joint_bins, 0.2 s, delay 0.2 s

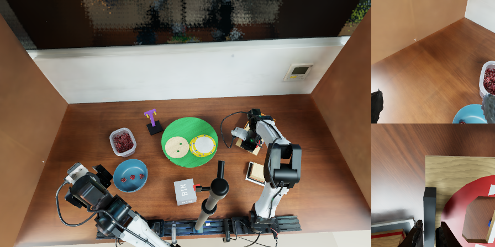R joints -5 108 79 -59 1 -60, 354 -275 79, 4 -1 -100, 83 -56 4, 10. L joints 52 30 60 -56 2 2, 128 397 340, 57 69 -45, 77 -64 1, 90. Camera -106 41 1012, 55 0 -83, -3 -100 -2

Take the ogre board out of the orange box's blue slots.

129 122 122 135 130 131 0 128 128 128 128 128 128 243
